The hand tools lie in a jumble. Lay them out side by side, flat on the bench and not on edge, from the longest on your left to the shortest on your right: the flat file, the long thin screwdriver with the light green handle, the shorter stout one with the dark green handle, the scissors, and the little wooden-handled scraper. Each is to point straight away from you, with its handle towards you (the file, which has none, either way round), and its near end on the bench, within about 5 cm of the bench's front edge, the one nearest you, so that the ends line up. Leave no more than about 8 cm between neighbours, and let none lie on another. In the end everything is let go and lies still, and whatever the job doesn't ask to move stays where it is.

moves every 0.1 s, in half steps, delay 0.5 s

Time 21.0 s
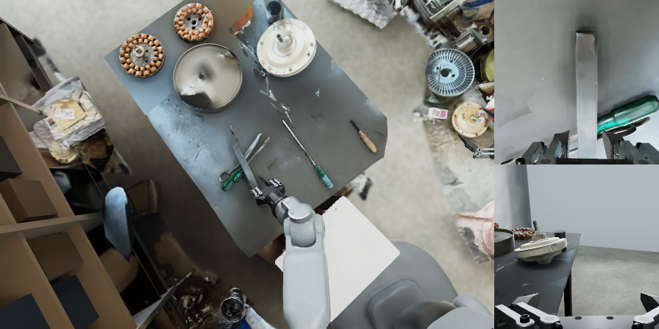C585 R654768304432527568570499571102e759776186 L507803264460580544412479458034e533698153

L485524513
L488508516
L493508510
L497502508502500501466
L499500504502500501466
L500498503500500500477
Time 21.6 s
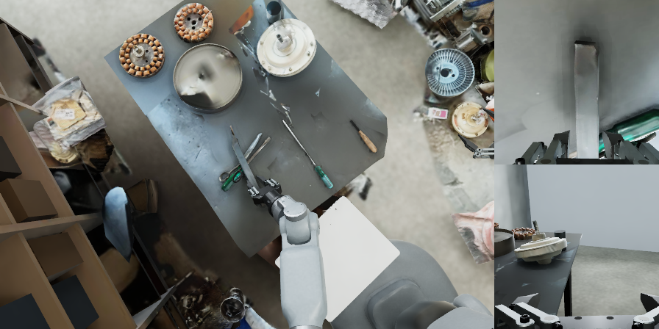C585 R654768304432527568570499571102e759776186 L505810265460581544412479458034e533702156

L500498503500500500477
L500494503502500501477
L500492503
L500476503
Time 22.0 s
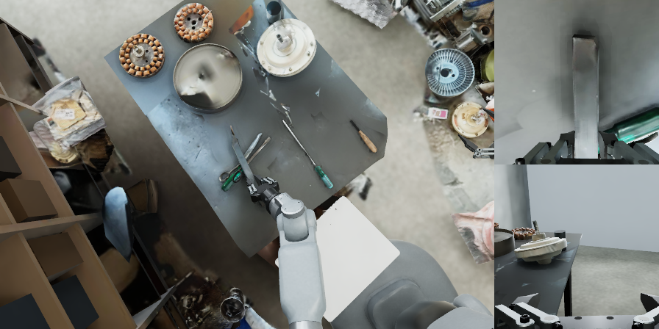C585 R654768304432527568570499571102e759776186 L504811266460580544412479458024e534703157

L500458503
L498438506
L501434506
L501456506e505470496
L501482506e506482502
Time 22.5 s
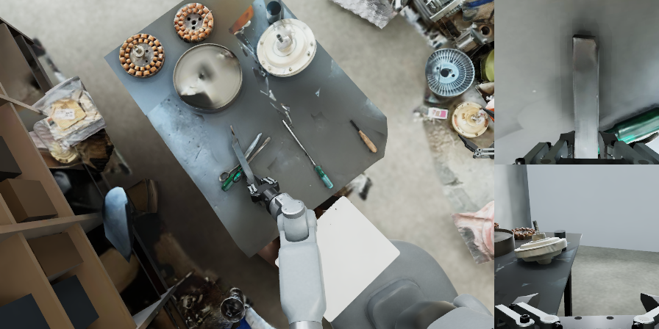C585 R654768304432527568570499571102e759776186 L504811266460580544412479458024e534702157

hold
L502496504
L502494504
L502494504
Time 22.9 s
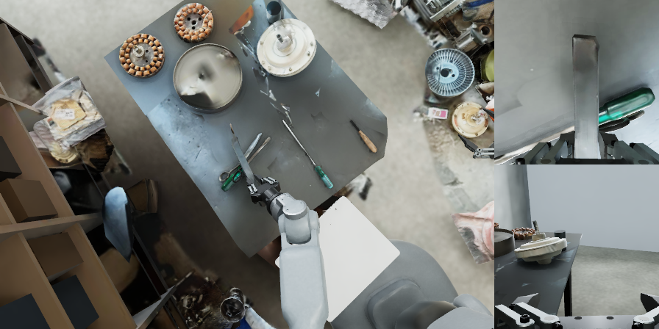C585 R654768304432527568570499571102e759776186 L504801266460580544412479458024e533698155

L500494503
L500494503
L500496503
hold
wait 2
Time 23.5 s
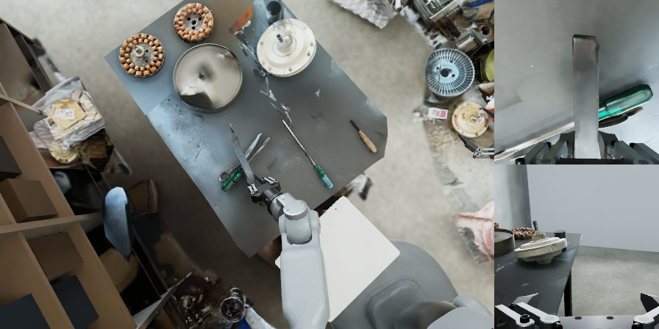C585 R654768304432527568570499571102e759776186 L504801266460580544412479458024e534696155

hold
L535494504500498493490
L571490509501494486490
L612494518501494476490
L634502519500490467490
L633522516498488466490e517500531
L629538515500490467490e518508536
L591560506498494476490
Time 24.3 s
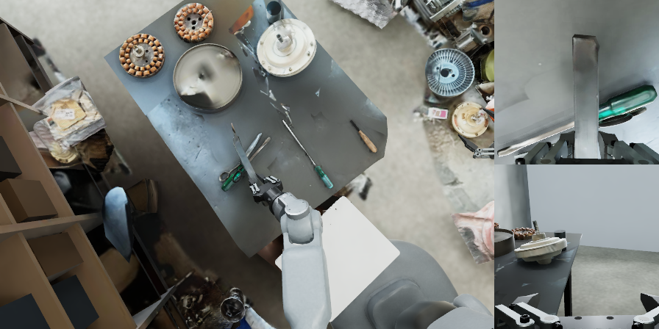C585 R654768304432527568570499571102e759776186 L508799267462581544412482456024e534695155

L558570504497496485490
L524560501498496493490
L509542502
L497526500
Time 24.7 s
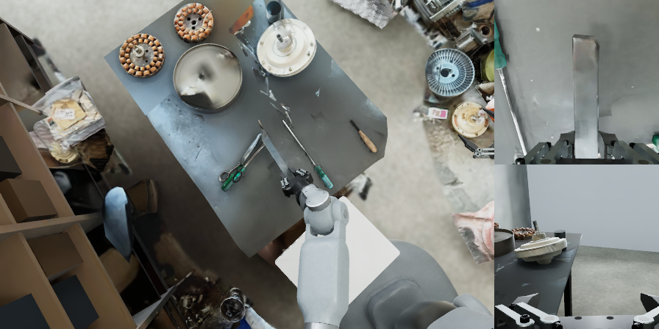C585 R654768304432527568570499571102e759776186 L534801271478588542414503449024e537695160

L498520499
L498510499500500500514
L500504500500500500510
L500504497500500500508
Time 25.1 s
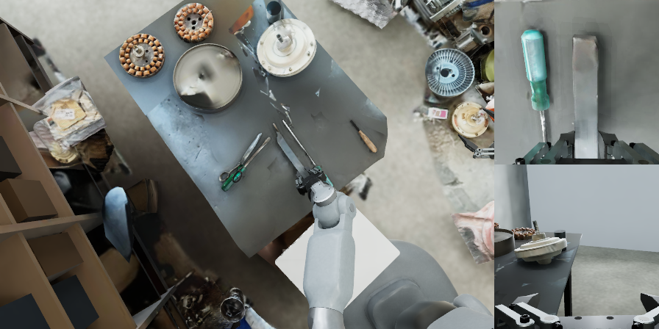C585 R654768304432527568570499571102e759776186 L545812272485590540417510446024e539701165

L500504497
L501504496
L501506496
L502504497
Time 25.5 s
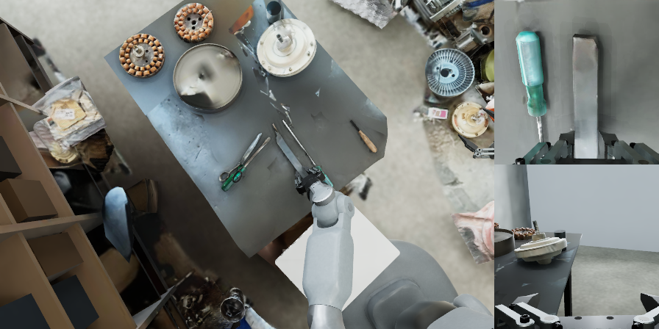C585 R654768304432527568570499571102e759776186 L545815272485590540417510446028e539702166

L501504498
L501504498
hold
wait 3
L488472496500502500500
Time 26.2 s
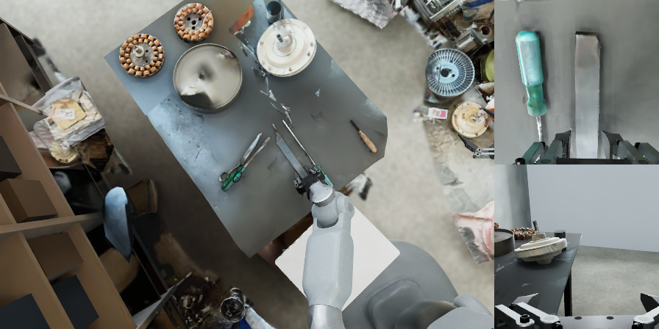C585 R654768304432527568570499571102e759776186 L545815272485590540417510446032e539702166

L479446491500504500500
L441440485500524507500
L418456473497544510500
L398474463498550513500
L403478469499552514500e496462469
L412486471498552516500e505460486
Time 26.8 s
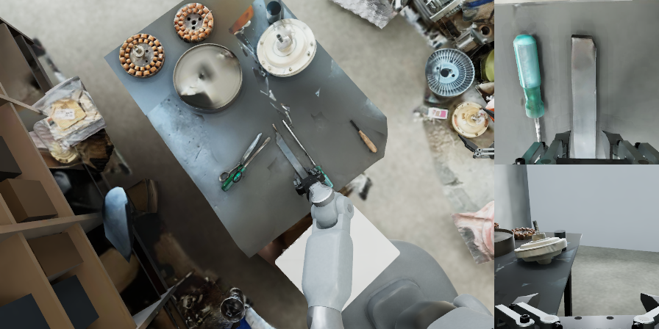C585 R654768304432527568570499571102e759776186 L543813271485591540416510447032e538701164

L408486473498554519500
L409490474501554516500
L407490474502554517500
L405492476505554519500e502500507
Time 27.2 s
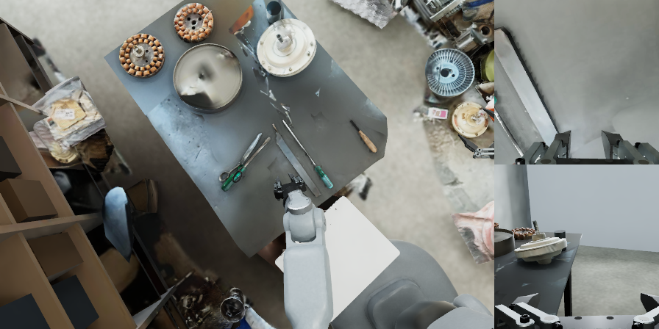C585 R654768304432527568570499571102e759776186 L528804266493590543403503478032e534695155

L404496475507552518500e502514514
L402504473505548516500
L400506479507542518500
L417512490506530512500
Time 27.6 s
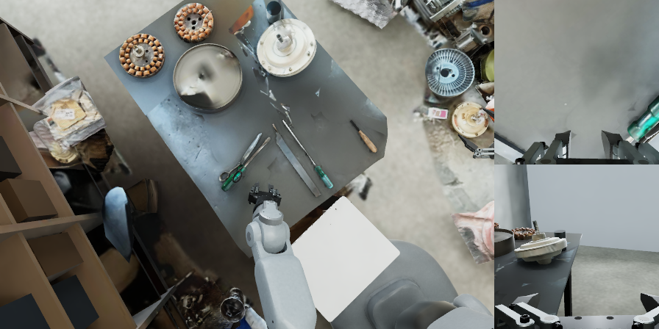C585 R654768304432527568570499571102e759776186 L512803260501590544403491521032e534691153

L434514498504518508500
L462506504504508505500
L481494505
L496492505
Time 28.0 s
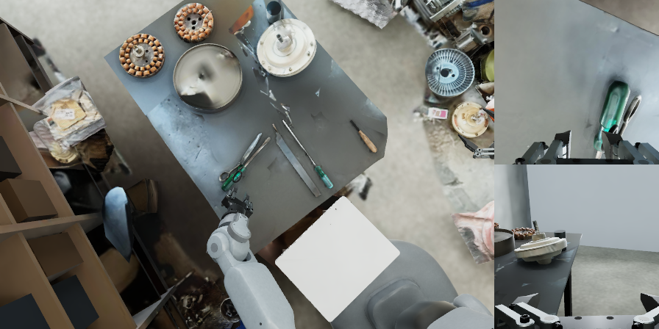C585 R654768304432527568570499571102e759776186 L495803255509588546419479556032e534695155

hold
hold
hold
hold
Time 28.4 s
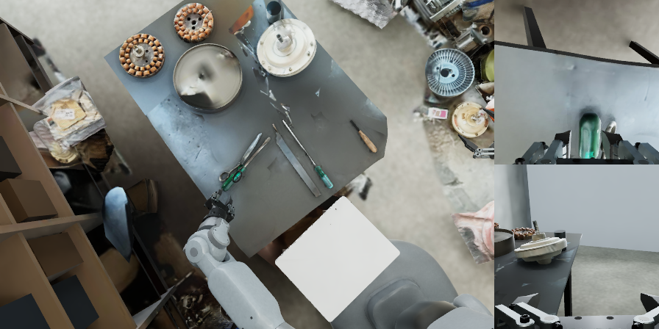C585 R654768304432527568570499571102e759776186 L484806254510588547428474564032e534705159

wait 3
L503516510
L505532519500502500500
L507538518
L502526514
L497514510
L503514510
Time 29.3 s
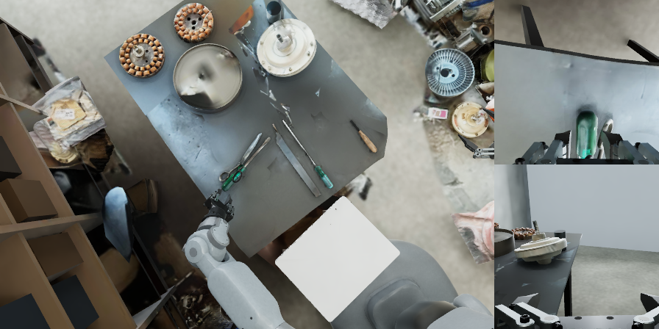C585 R654768304432527568570499571102e759776186 L484806255510588547428474564032e534706159

L501512506
L501510506
L499506504500500500467
L500504503500502500467
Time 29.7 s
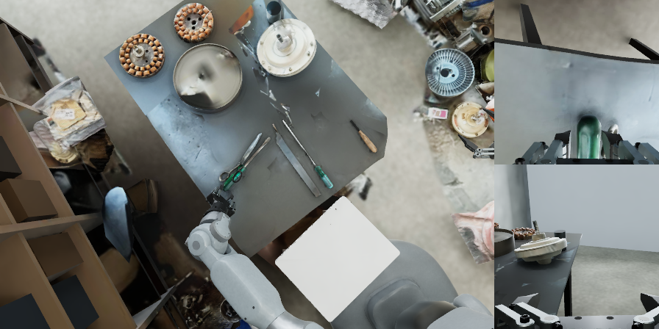C585 R654768304432527568570499571102e759776186 L485812258511588547429474565032e536712163

L500500500500500500475
L501500498500500500475
L501500498500500500475
hold
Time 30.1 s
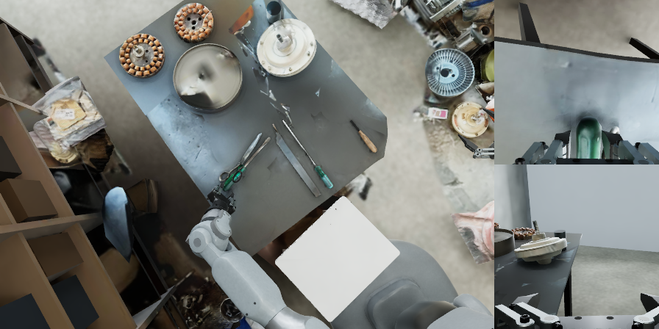C585 R654768304432527568570499571102e759776186 L486814259511588547429474565029e537715164

L502498484
L507498468
L511498458
L518504456
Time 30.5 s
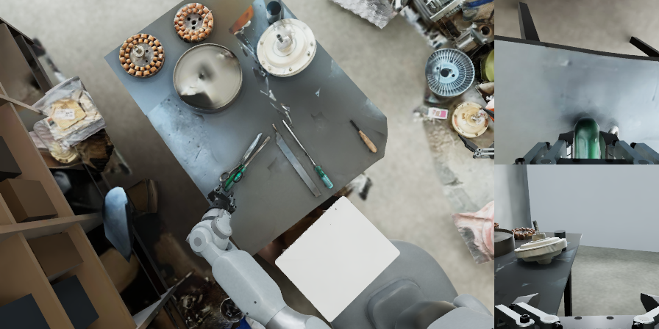C585 R654768304432527568570499571102e759776186 L486814260511588547429474565026e537715164

L518504456
L517502458
L517482461e495450471
L516464462e497440468
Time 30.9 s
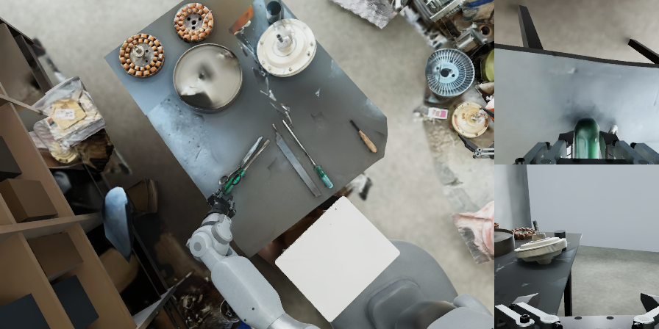C585 R654768304432527568570499571102e759776186 L486814256510587547429473565026e535710160

L510448477
L508448489
L507468498
L504490498
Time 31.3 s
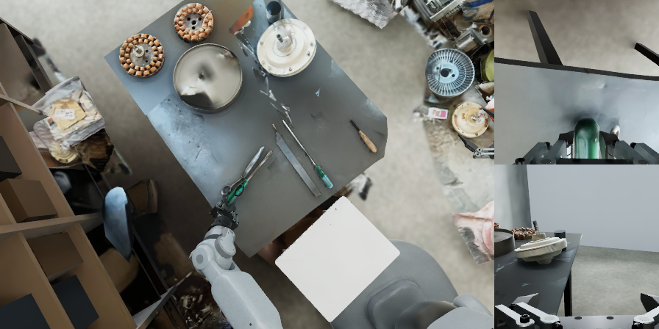C585 R654768304432527568570499571102e759776186 L488813247510588547429474565026e532702153

L504506495
L501504496
hold
hold
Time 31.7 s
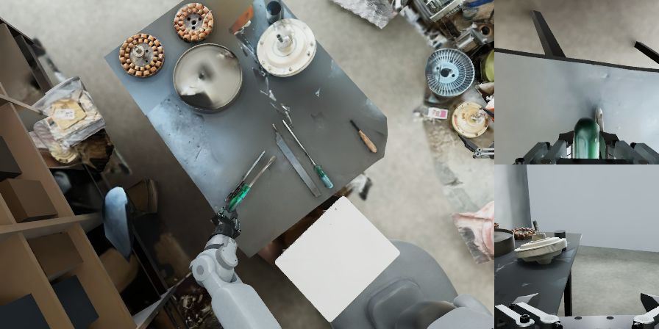C585 R654768304432527568570499571102e759776186 L489803243511587547429473565026e532693148

hold
hold
L508510489
L519518479
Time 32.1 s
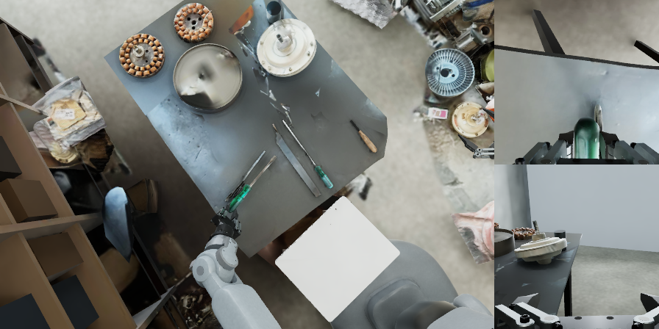C585 R654768304432527568570499571102e759776186 L490803243511587547429474565026e532692148

L524526475
L524530478
L520534480
L517536485
L520526480
L526516472
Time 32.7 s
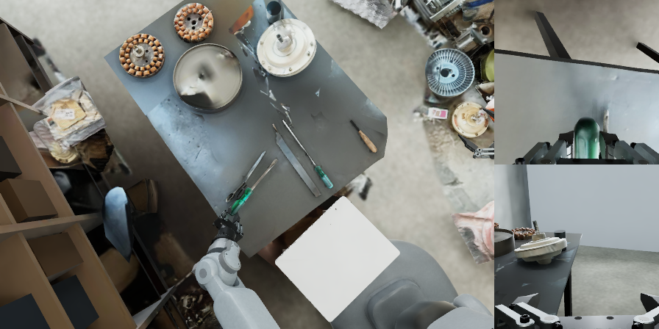C585 R654768304432527568570499571102e759776186 L492806240511588547429474565026e531691146

L528504473
L529500475
L519498485e505482494
L508498496e505490504
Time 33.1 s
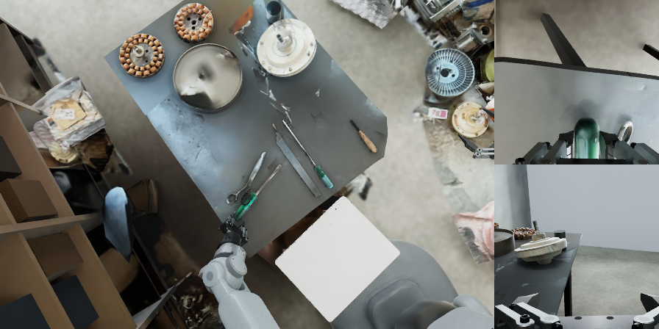C585 R654768304432527568570499571102e759776186 L495813236511588547429474565026e531691143

L503498502
L501496506
L501496506
L499498504
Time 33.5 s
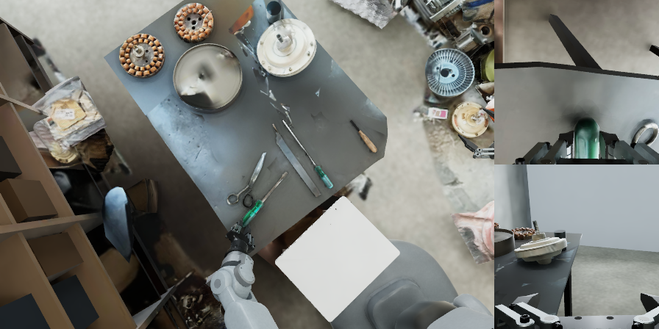C585 R654768304432527568570499571102e759776186 L500814230511588547429474565026e530689139

L500498503
hold
hold
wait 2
L518476509498496499490
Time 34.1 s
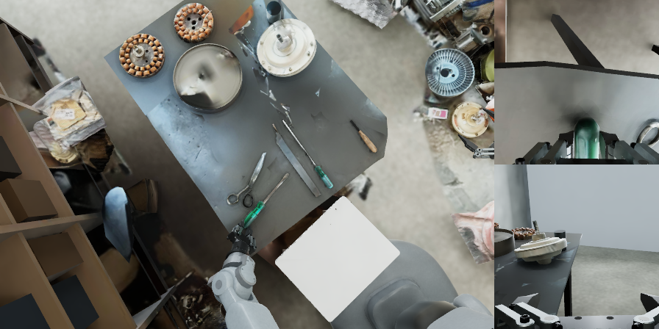C585 R654768304432527568570499571102e759776186 L501814230511588547429474565026e531687140

L535454519497490498490
L569450538496476495490
L595464544494464491490
L615478544492460487490
L607484544491456488490e529466535
L604492542493456490490e529476542
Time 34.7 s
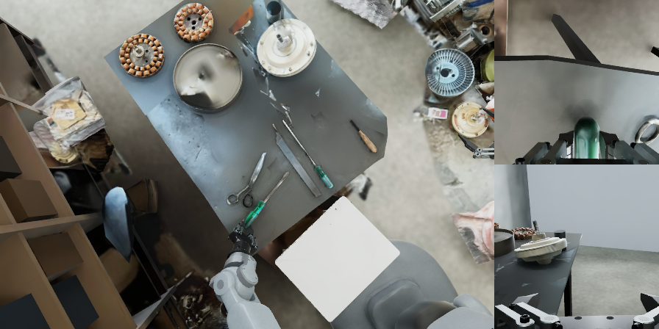C585 R654768304432527568570499571102e759776186 L502811231510588546427475563026e532685139

L600494543494456491490
L597500538496452489490
L597504541497452490490
L598508539499452492490
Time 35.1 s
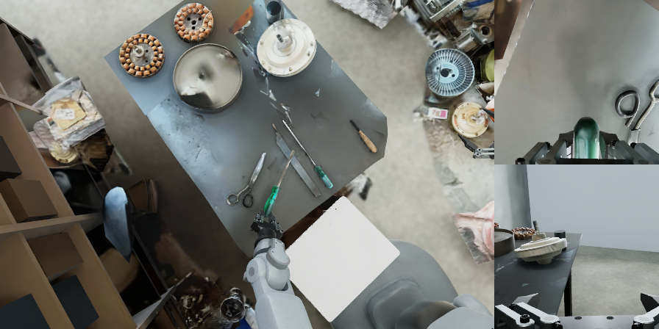C585 R654768304432527568570499571102e759776186 L519803240502589545410482540026e536677142

L599508542502454491490
L599512545503454492490e546508578
L598514547503454492490e549518580
L596518548504460495490
